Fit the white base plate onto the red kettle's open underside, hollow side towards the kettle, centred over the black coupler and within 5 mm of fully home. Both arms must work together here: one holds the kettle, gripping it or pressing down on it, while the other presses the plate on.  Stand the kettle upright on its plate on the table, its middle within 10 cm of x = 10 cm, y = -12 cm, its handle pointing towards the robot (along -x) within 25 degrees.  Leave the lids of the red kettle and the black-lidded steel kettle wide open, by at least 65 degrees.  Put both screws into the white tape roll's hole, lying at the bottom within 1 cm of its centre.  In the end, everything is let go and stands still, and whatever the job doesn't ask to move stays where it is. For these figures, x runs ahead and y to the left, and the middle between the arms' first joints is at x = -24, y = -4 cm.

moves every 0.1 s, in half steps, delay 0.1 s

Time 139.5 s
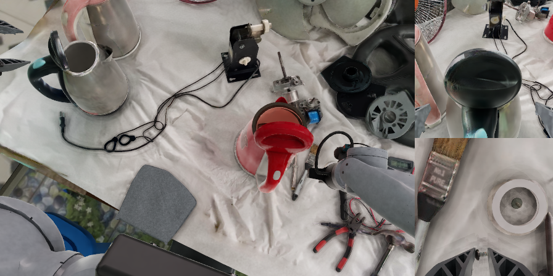C572 R580733295502599514599500487009e598613234 L396664354574560530536502407082e387580285

R507480509
R507490511
R509498510
R512500513
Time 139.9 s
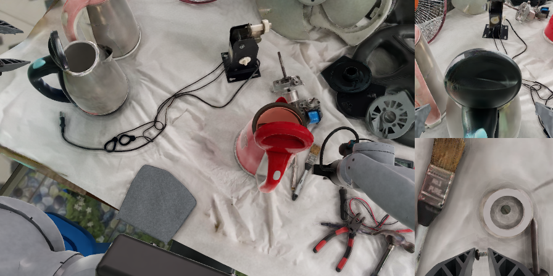C572 R582730296502599514599500487009e599612234 L396664354574560530536502407082e387580285

R510500514
R508498512
R505498511
R505498509
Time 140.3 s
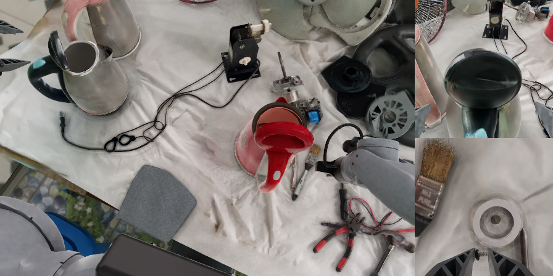C572 R584730298502599514599500486009e598612235 L396664354574560530536502407082e387580285

R505500509
R505500509
R504498507
R504498507
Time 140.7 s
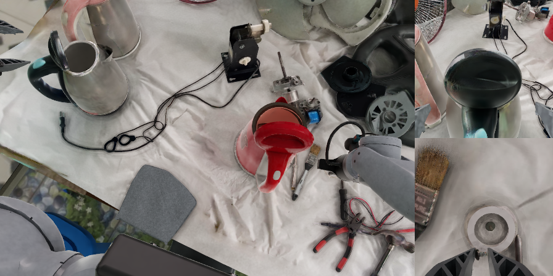C572 R586730300502599514599500486009e598612236 L396664354574560530536502407082e387580285

R502498508
R502500508
R502500506
R502500506
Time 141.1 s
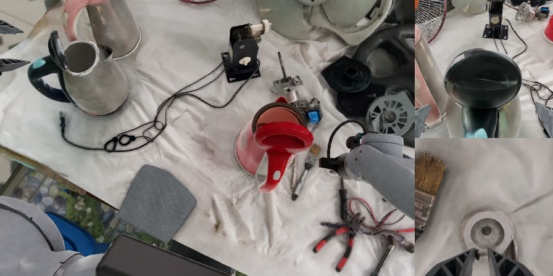C572 R587730301502599514599500486009e598612236 L396664354574560530536502407082e387580285

R502498506
R502498506
R502500508
R502500508
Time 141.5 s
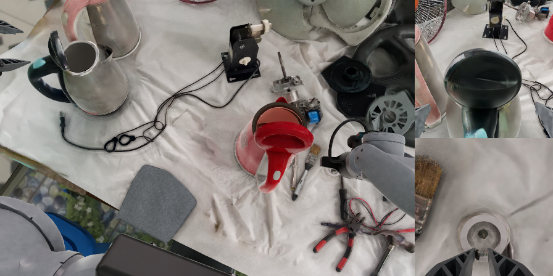C572 R588730301502599514599500486009e598612237 L396664354574560530536502407082e387580285

R502500506
R502498506
R501498504
hold
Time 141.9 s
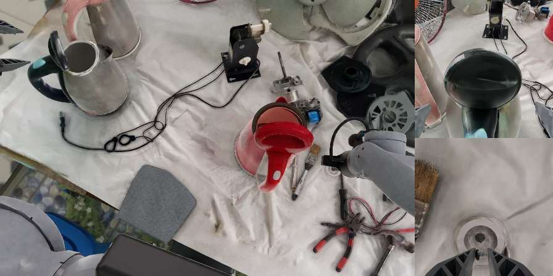C572 R588730302502599514599500486009e597612237 L396664354574560530536502407082e387580285

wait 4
R498506501
R498510499
R496512495
R498512494
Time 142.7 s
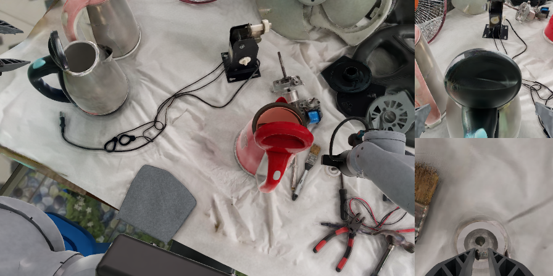C572 R588731302502599514599500487009e597612237 L396664354574560530536502407082e387580285

R498512494
R498512494
R498512494
R498510494
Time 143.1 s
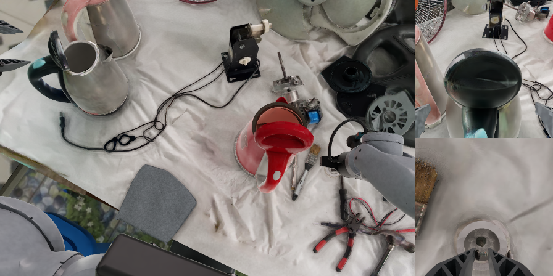C572 R588732302502599514599500487009e596613238 L396664354574560530536502407082e387580285

R498508494
R499508496
R499508496
R499510496
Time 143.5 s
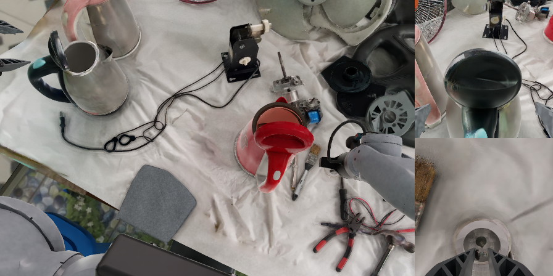C572 R588733302502599514599500487009e596614238 L396664354574560530536502407082e387580285

R499510496
R499508496
R499508496
R499508498
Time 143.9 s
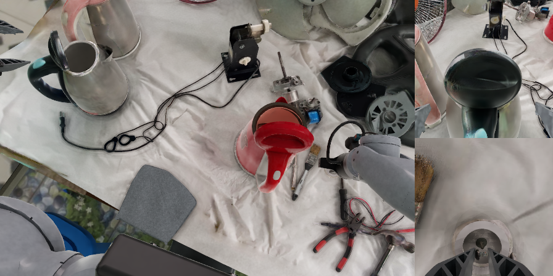C572 R588735302502599514599500487009e596615238 L396664354574560530536502407082e387580285

R499508496
R499508496
R501508496
R501506498
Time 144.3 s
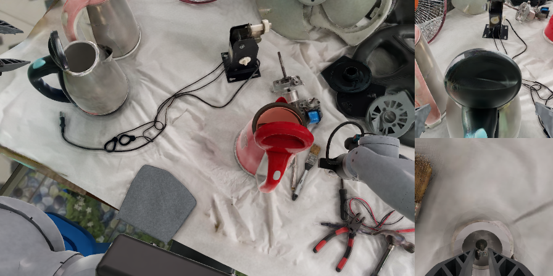C572 R588736302502599514599500487009e595615239 L396664354574560530536502407082e387580285

R499504498
R499502496
R499502496
R499502496
R501502496
R501502496
R501502498
R501502498
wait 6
R499502498500500500514
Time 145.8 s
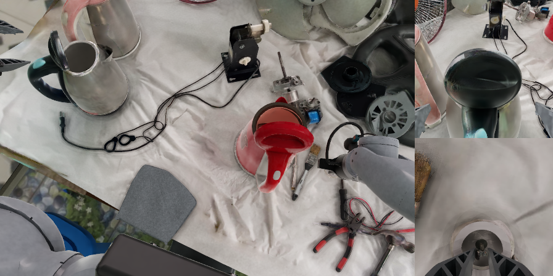C572 R588736302502599514599500487009e595615239 L396664354574560530536502407082e387580285

hold
R500500500500500500496
R500500500500500500491
hold
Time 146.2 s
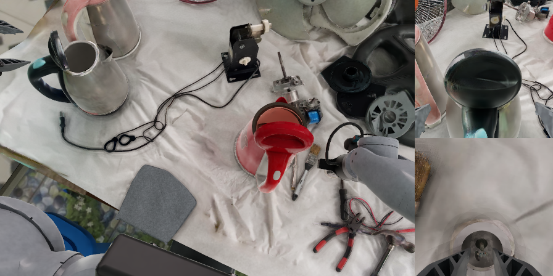C572 R588736301502599514599500487013e595615239 L396664354574560530536502407082e387580285

hold
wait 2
R500488500
R500476500
R501468502
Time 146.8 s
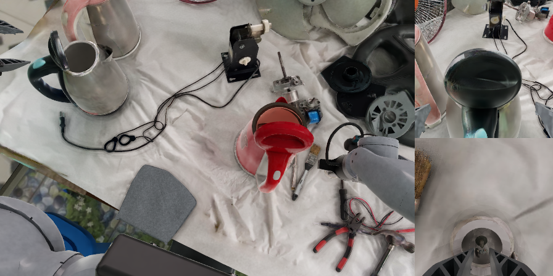C572 R588735301502599514599500487011e596615238 L396664354574560530536502407082e387580285

R501466504
R501466504
R501472504
R501484504
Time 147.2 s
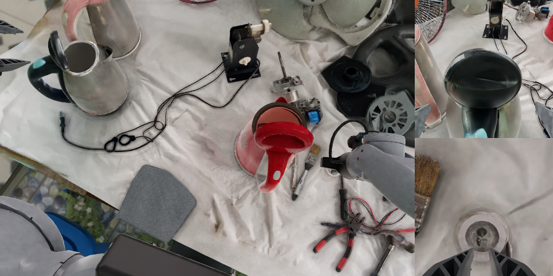C572 R588729301502599514599500487011e598612236 L396664354574560530536502407082e387580285

R499494504
R499496502
R499498502
R499498502
R499498502
R499498502
R499498502
hold
R503488497500500500540
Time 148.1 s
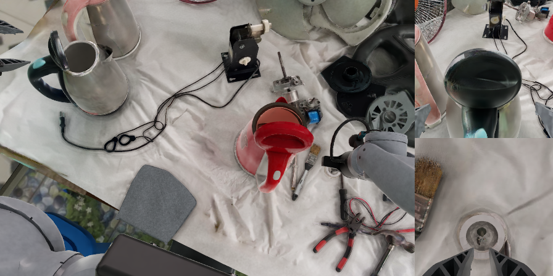C572 R588728301502599514599500487011e598611235 L396664354574560530536502407082e387580285

R508478492500500500540
R514474490500500500534
R516474489500500500515
R516474489500500500505
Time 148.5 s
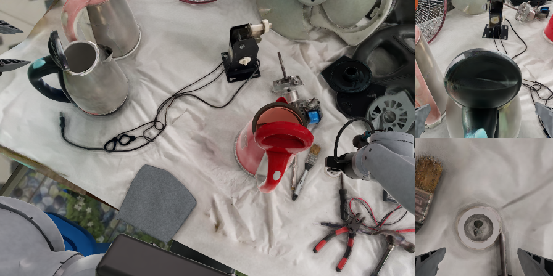C572 R589724300502599514599500487056e600608233 L396664354574560530536502407082e387580285

R511484493
R511484493
R511480489
R515476488
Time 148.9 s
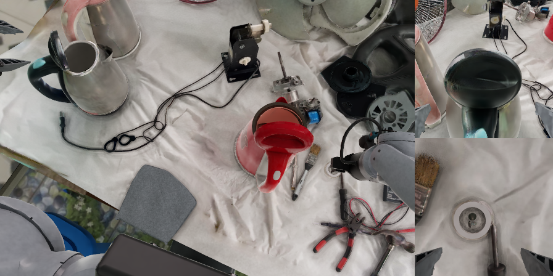C572 R591720298501599513599501487059e602606230 L396664354574560530536502407082e387580285

R515474488
R515474488
R511484493
R505496496
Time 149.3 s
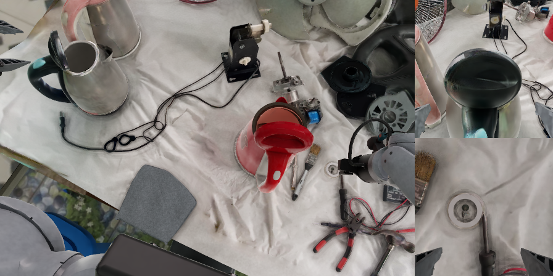C572 R593716296501599514599500487059e603603226 L396664354574560530536502407082e387580285

hold
hold
hold
hold
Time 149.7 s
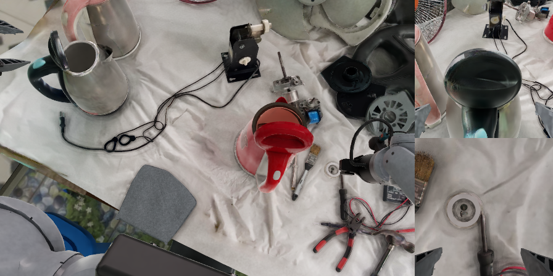C572 R593715296501599514599500487059e603603226 L396664354574560530536502407082e387580285

hold
hold
hold
hold
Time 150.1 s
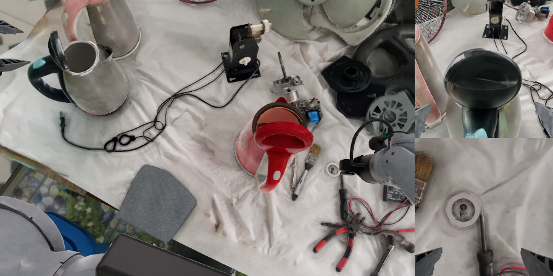C572 R593715295502599514599500487059e603603226 L396664354574560530536502407082e387580285

hold
hold
hold
hold
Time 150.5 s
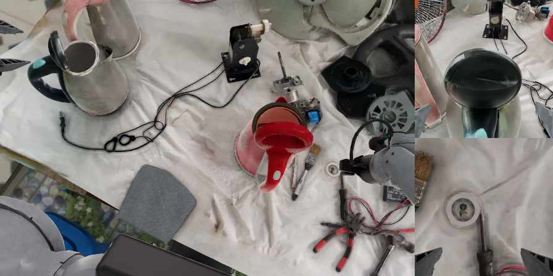C572 R593715295502599514599500487059e603603226 L396664354574560530536502407082e387580285

done
